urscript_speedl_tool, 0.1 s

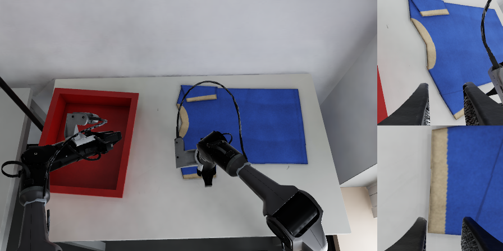R 51 965 294, -1 100 0, -7 0 100, 28. L -202 802 335, 63 55 54, 76 -56 -32, 27. Camera 1035, 0 91 42, 100 0 0

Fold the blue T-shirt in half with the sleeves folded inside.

speedl(in_tool([0.000, 0.000, 0.000, 0.00, 0.00, -0.05]), a=5) # right
rq_move(179) # right
speedl(in_tool([0.002, 0.002, -0.001, 0.00, 0.00, 0.00]), a=5) # left
rq_move(180) # left
